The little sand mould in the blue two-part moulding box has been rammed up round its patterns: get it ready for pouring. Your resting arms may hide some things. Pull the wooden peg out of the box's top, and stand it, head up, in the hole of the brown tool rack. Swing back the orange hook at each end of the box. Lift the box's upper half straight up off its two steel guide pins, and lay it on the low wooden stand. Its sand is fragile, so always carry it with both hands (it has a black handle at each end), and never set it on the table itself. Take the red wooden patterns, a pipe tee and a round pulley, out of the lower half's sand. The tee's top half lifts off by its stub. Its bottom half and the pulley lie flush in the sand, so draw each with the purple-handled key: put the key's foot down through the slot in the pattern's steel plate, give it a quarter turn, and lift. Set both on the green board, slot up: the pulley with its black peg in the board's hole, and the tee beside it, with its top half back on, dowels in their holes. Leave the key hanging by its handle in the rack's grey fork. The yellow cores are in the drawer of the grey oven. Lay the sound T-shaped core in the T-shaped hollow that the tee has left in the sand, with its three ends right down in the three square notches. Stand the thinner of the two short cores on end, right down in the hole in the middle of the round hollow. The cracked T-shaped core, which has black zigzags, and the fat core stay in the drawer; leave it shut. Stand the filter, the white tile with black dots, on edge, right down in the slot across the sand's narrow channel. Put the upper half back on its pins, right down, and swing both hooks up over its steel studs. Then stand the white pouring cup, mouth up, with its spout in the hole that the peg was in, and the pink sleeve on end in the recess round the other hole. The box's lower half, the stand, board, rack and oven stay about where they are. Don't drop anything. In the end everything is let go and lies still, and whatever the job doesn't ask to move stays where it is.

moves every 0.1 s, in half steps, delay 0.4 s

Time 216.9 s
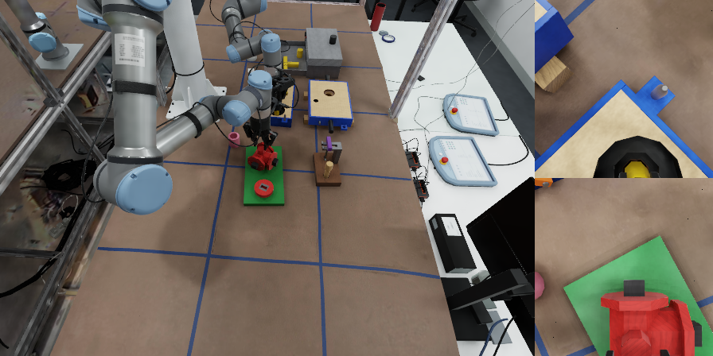C555 R496719442501600500590499456042 L514733516511598487422500437023

L498506502
L500506502
L500504504
L500504502
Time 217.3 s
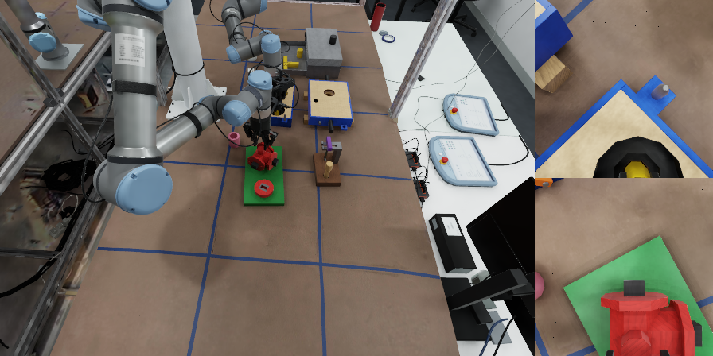C555 R496719442501600500590499456042 L514734516511598487422500437023

hold
hold
hold
hold
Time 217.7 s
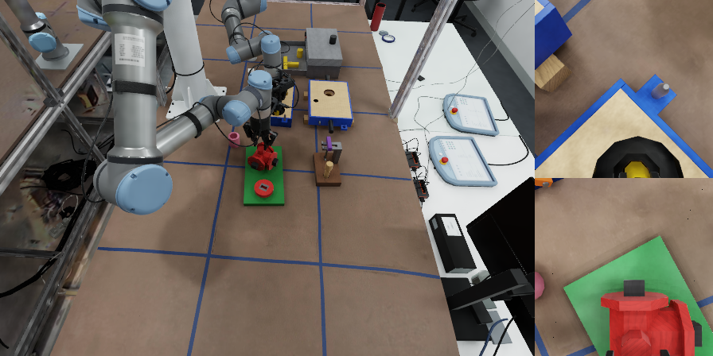C555 R496719442501600500590499456042 L514734516511598487422500437023

hold
L500504500
L500510500
L500514500
L500518500
L500516500
L500510500
L500506500500500500514
L500504500500500500512
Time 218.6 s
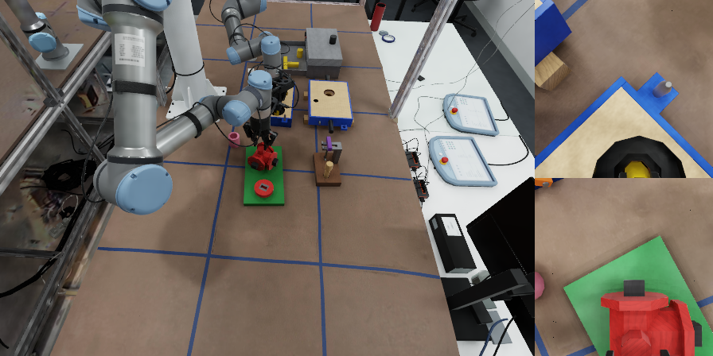C555 R496719442501600500590499456042 L514736516511598487422500437023

L500502500500500500512
L500500500500500500512
L500500500500500500512
hold
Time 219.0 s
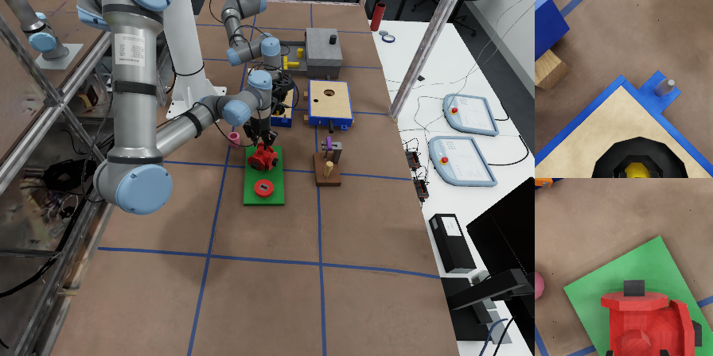C555 R496719442501600500590499456042 L514737516511598487422500437023

hold
hold
hold
hold
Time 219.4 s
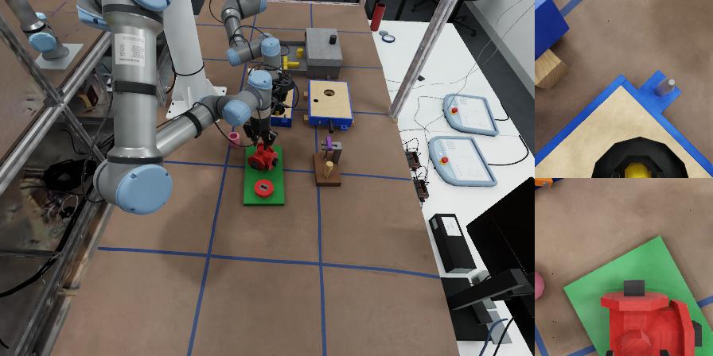C555 R496719442501600500590499456042 L514737516511598487422500437035

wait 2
L500488500
L500476500
L500464500
L500456500
L502450500
L502456500
L502466500
L502478498
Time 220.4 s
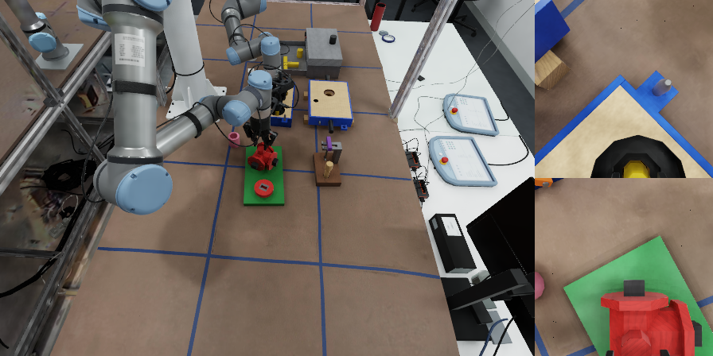C555 R496719442501600500590499456042 L513735516511599487422500437035

L504486498
L504490498
L504492498
L502494498
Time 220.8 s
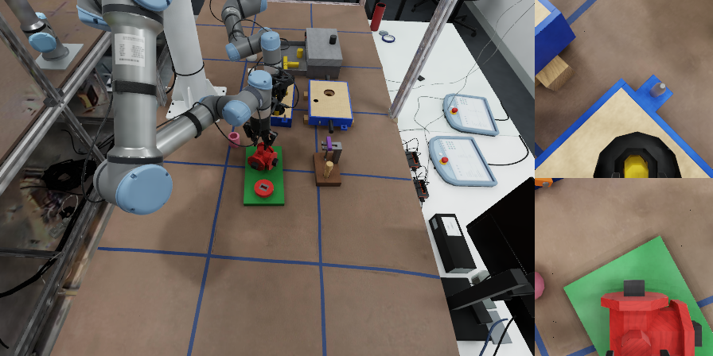C555 R496719442501600500590499456042 L513730517511599487422500437035

L502496498
hold
hold
hold
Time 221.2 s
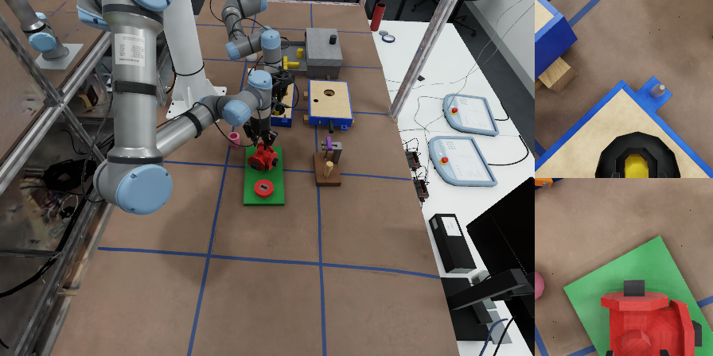C555 R496719442501600500590499456042 L514729516511599487422500437035

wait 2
L499502512498502498500
L497504546498512496500
L495502597495526492500
L490494653493542488500
L483478700493556482500
L474456732491564479500
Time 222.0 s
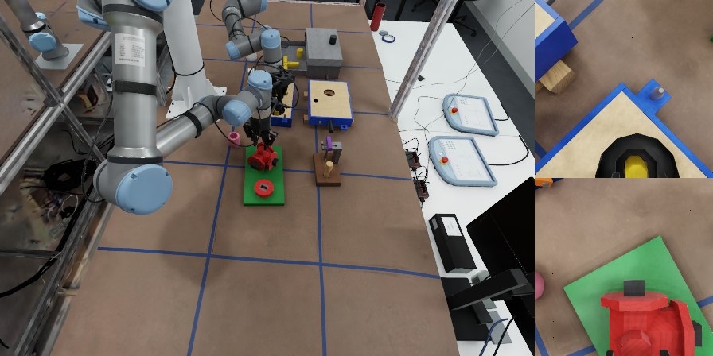C555 R496719442501600500590499456042 L514729517511598486422500438035

L463432745492568476500
L467440689493552480500
L464428675495550480500
L464426649495544482500
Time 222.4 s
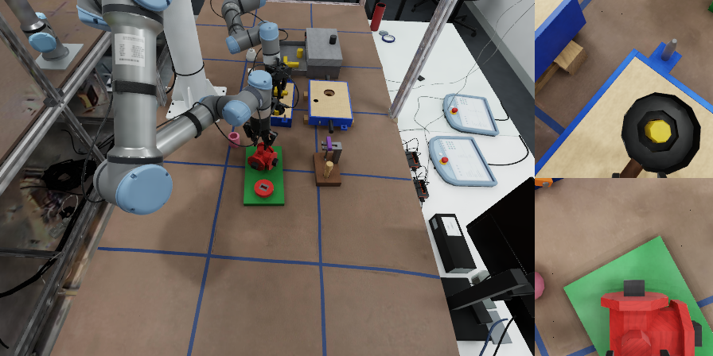C555 R496719442501600500590499456042 L512728535513597481412503453035

L470434620497536486500
L478450586497526490500
L488468553500514494500
L492484529500508496500
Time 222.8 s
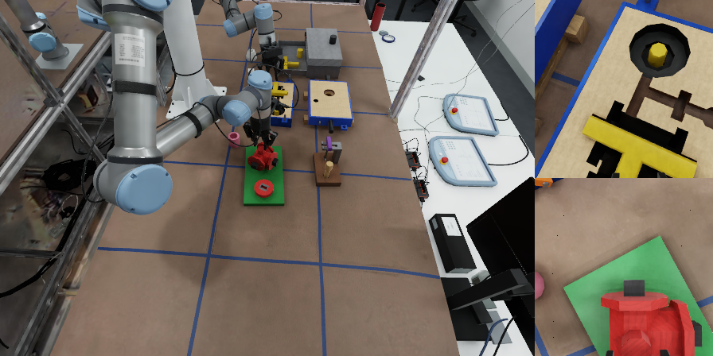C555 R496719442501600500590499456042 L508720559516595474404510475035

L497492514
L499496508
L498498504
hold
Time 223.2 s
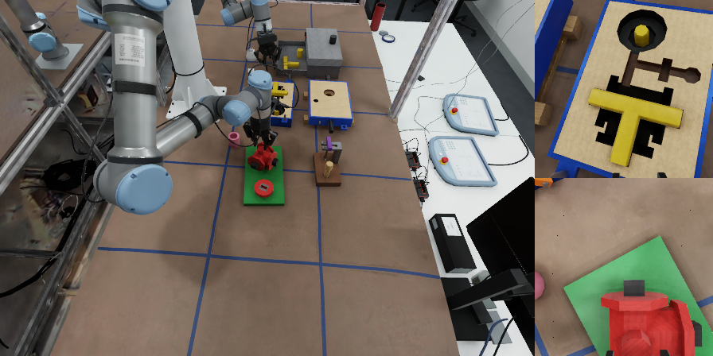C555 R496719442501600500590499456042 L506714569518594472402514484035

hold
hold
hold
L501508518502500500500
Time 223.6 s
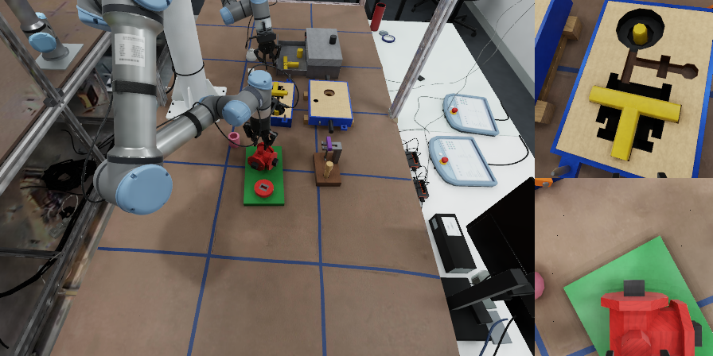C555 R496719442501600500590499456042 L506714570518594472402514485035

L505524572508502497500
L508540648518506495500
L508552732527510490500
L508542704526510492500
L503538750531512490500
L495526777535514490500
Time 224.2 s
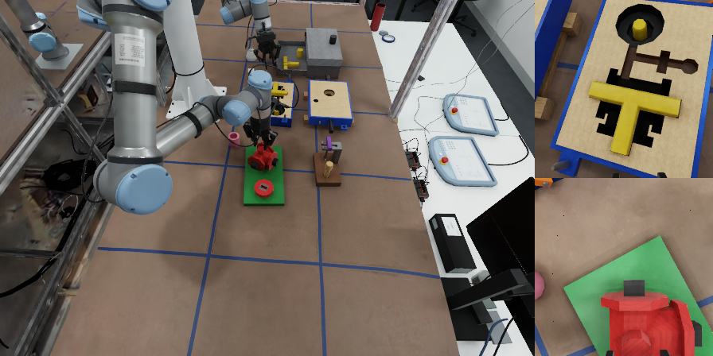C555 R496719442501600500590499456042 L505716575518595473402515486035

L495516725528510492500
L488506737530512494500
L485496720528510494500
L485490685524510496500
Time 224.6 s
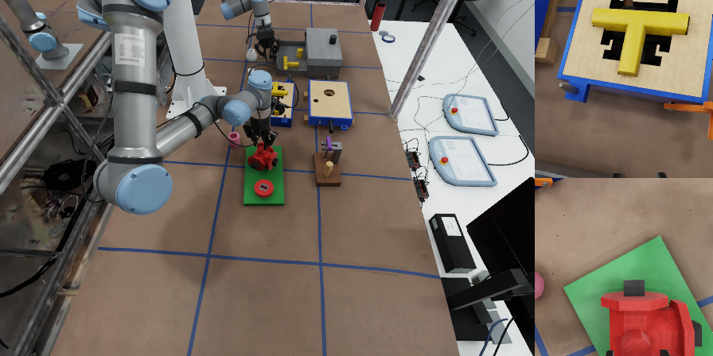C555 R496719442501600500590499456042 L506721603521596484402520493035

L489490633518506497500
L494492583512504497500
L497494544506502500500
L499498522
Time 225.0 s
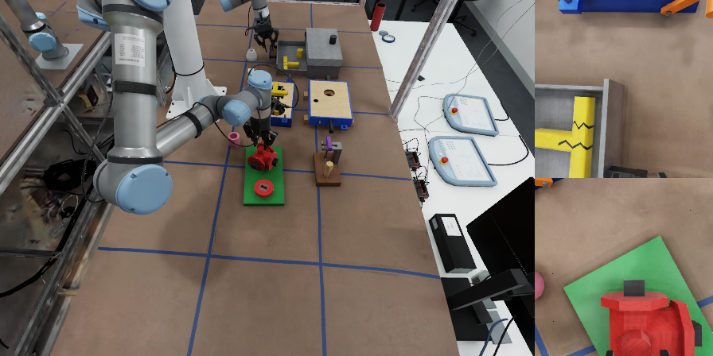C555 R496719442501600500590499456042 L504722631523597495403523500035

L501498510
L500500504
hold
hold
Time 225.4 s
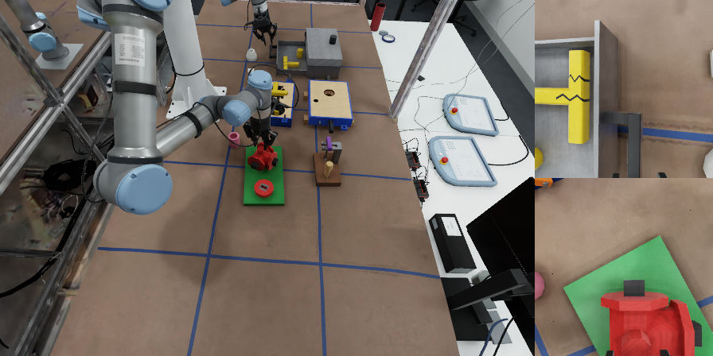C555 R496719442501600500590499456042 L503721641524597499403524503035

hold
hold
L504512500
L506524500
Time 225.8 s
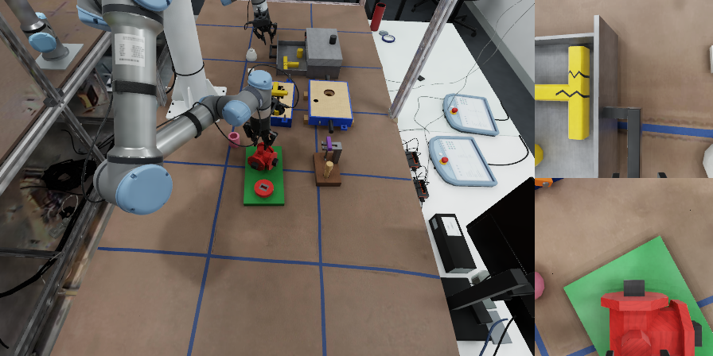C555 R496719442501600500590499456042 L503721641524597499403524503035

L510534501
L512542499
L508534499
L508536499
L508538499
L510542499
L510546497
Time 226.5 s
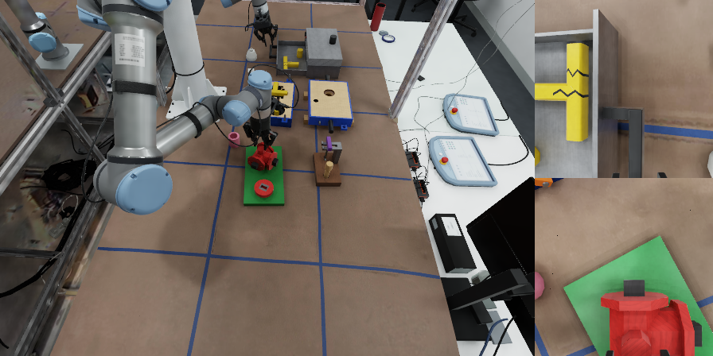C555 R496719442501600500590499456042 L505725642524597499403524503035

L508536497
L506528498
L504520498
L504514498
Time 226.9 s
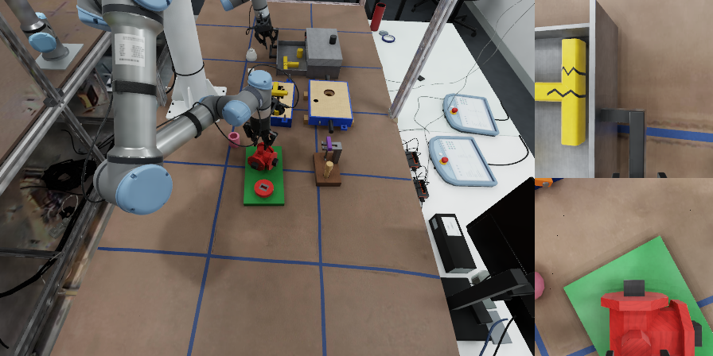C555 R496719442501600500590499456042 L506730642524597499403524503035

L502512498
L502508498
L500506498
L500504498500500500466
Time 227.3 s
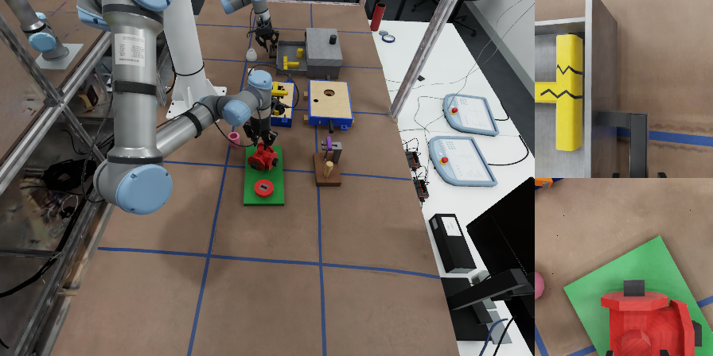C555 R496719442501600500590499456042 L507733642524597499403524503035

L500502498500500500466
L500502498500500500466
hold
L500502500500500500473
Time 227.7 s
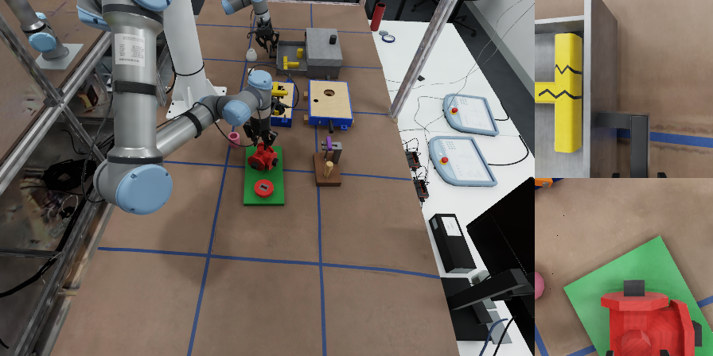C555 R496719442501600500590499456042 L507734642524597499403524503035

L500500500500500500483
L500500500500500500483
L500500500500500500483
hold
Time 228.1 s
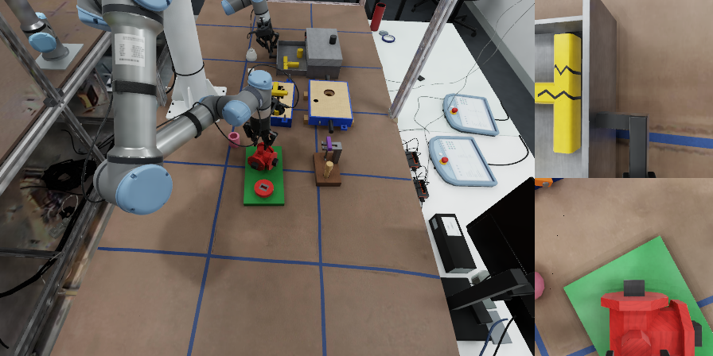C555 R496719442501600500590499456042 L507734641524597499403524503018

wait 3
L504500500
L508500499
L520500499
L530500498
L538500499
L544500499
L546500499
L548500499
L542500499
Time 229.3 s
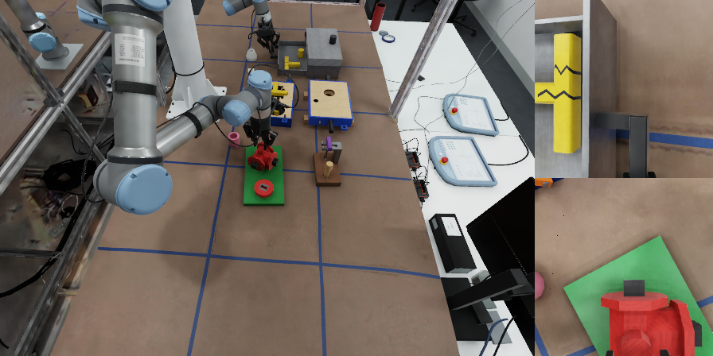C555 R496719442501600500590499456042 L509734641524597499403524503018

L542500499
L544500499
L546500499
L548500499
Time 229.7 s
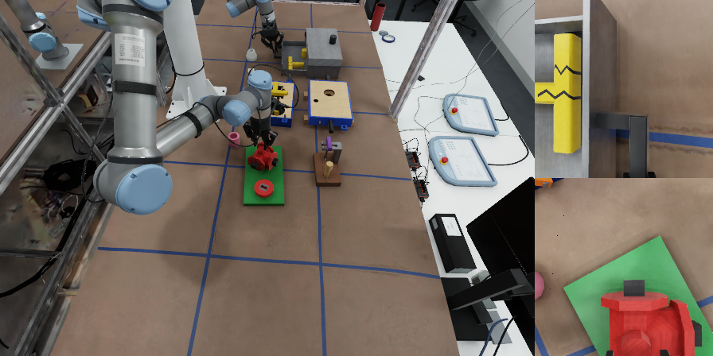C555 R496719442501600500590499456042 L515734641524597499403524503018

L548500499
L548500499
L542500499
L542500499
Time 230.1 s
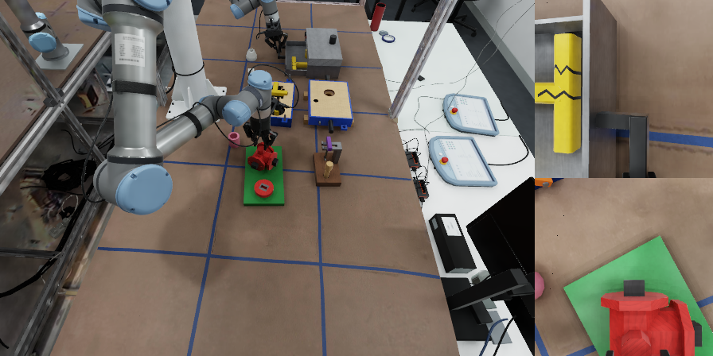C555 R496719442501600500590499456042 L520734641524597499403524503018

L542502499
L544502499
L546502499
L546502499
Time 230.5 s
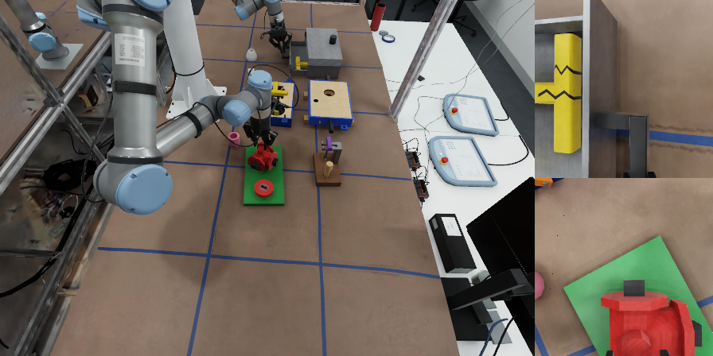C555 R496719442501600500590499456042 L526734641524597499403524503018

L546502499
L540502499
L540502499
L540502499
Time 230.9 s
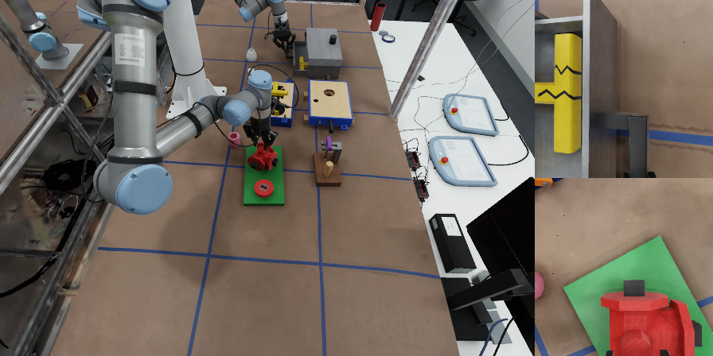C555 R496719442501600500590499456042 L532734641524597499403524503018

L544502499
L544502499
L546502499
L546502499
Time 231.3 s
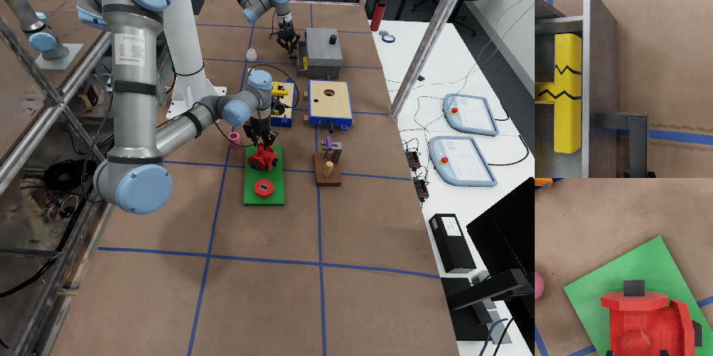C555 R496719442501600500590499456042 L537734640524597499403524503018

L540502499
L532502500
L522502501
L516502501
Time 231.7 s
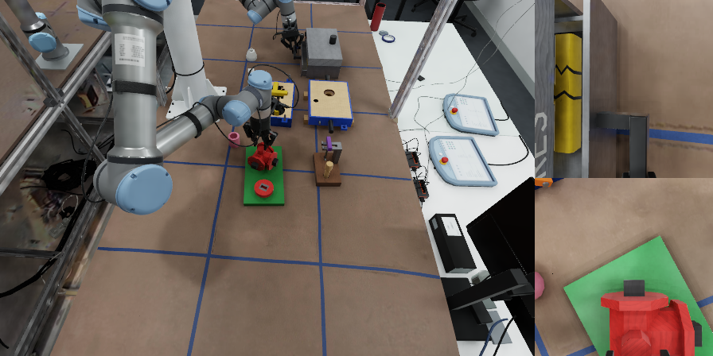C555 R496719442501600500590499456042 L543734640524597499403524503018

L512502499
L508502499
L504502500
L500500500
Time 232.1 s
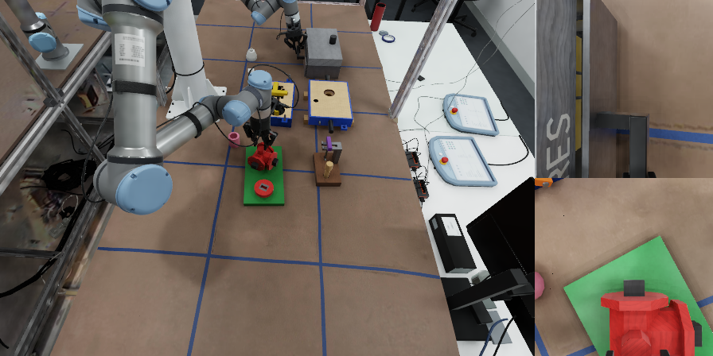C555 R496719442501600500590499456042 L547734640524597499403524503018

hold
hold
hold
L500498500
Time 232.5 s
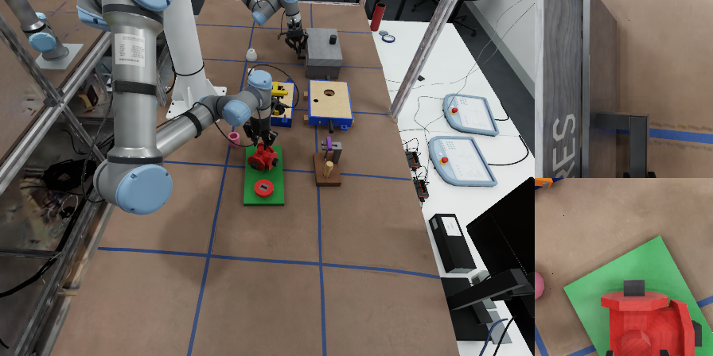C555 R496719442501600500590499456042 L547734640524597499403524503018

L498496502
L498494502
L496494502
L496494502
L498494502
L500494502
L500494502
L502494500
L502494500
L504494500
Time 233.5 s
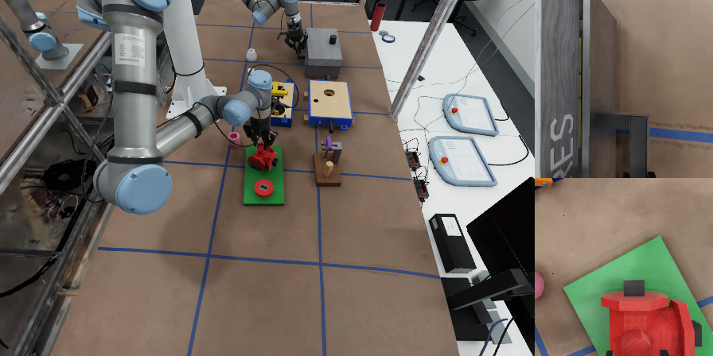C555 R496719442501600500590499456042 L547734640523597500403523503018

L504494500
L506494500
L506494500
L506494500
L506494500500500498515
L504494500500500498515
L504494500500500498515
L504494500500500498515
L504494500500500498515
hold
L496502502
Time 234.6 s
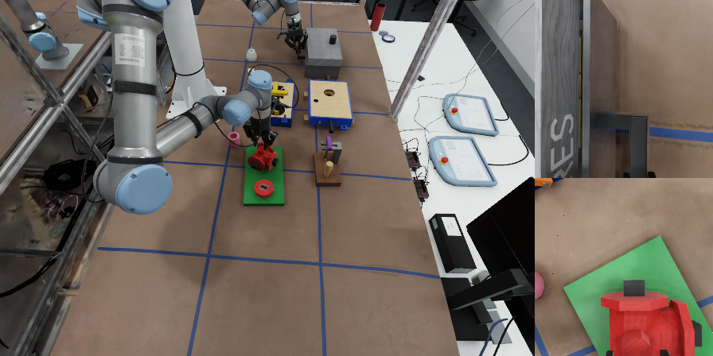C555 R496719442501600500590499456042 L547734640523597500403523503018

L496502502
L496504502
L496504502
hold
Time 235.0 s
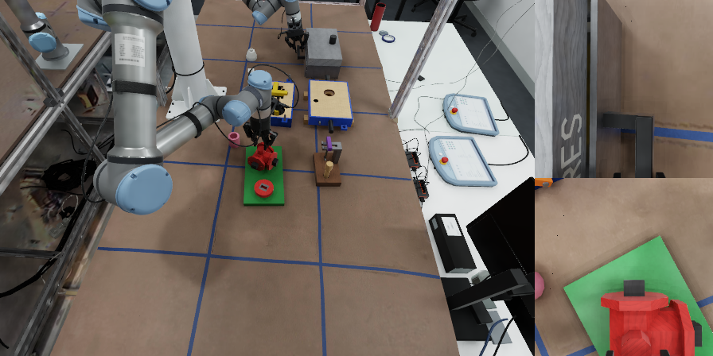C555 R496719442501600500590499456042 L548733640524597499403524503032

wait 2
L498490500
L496476500
L492464501
L492456501
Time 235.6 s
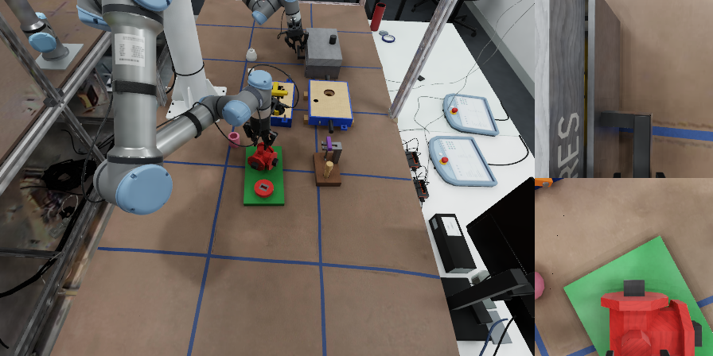C555 R496719442501600500590499456042 L547733640524597499403524503032

L492452501
L494458500
L496456500
L498454500
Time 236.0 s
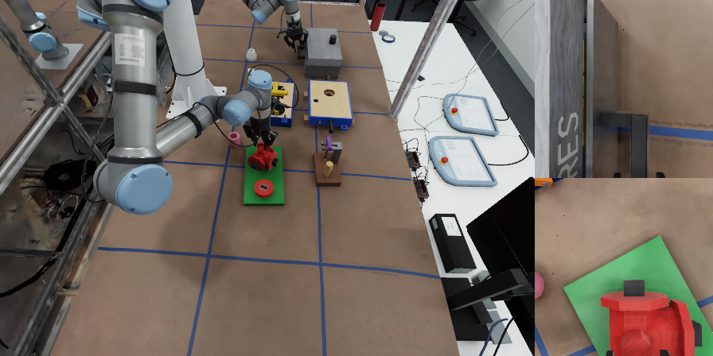C555 R496719442501600500590499456042 L546730640524597499403524503032

L500452500
L502450502
L502448502
L502448502
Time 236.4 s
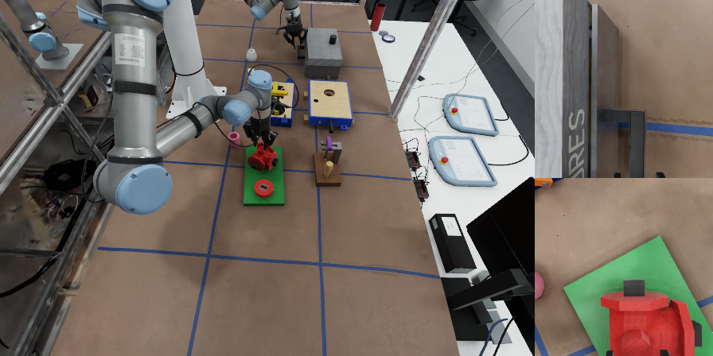C555 R496719442501600500590499456042 L545726640524597499403524503032

L502446502
L502446500
L502458500
L502470500
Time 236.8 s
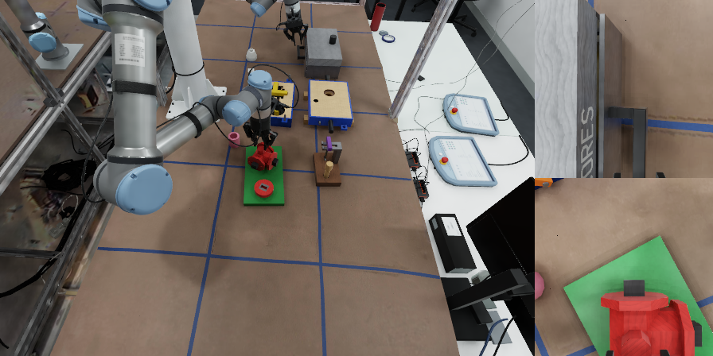C555 R496719442501600500590499456042 L545720640524597499403524503032

L502482502
L502490502
L502494502
hold
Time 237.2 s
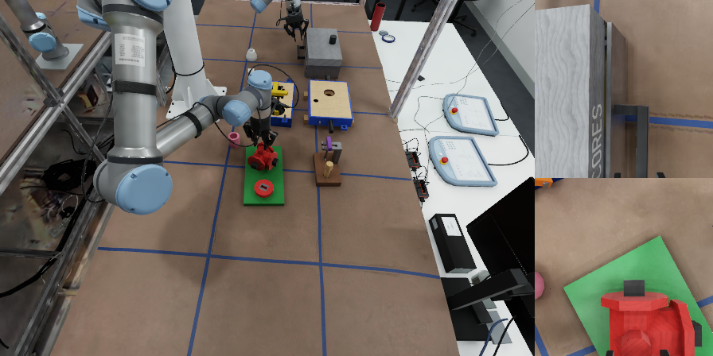C555 R496719442501600500590499456042 L545714640524597500403524503032

hold
hold
hold
hold
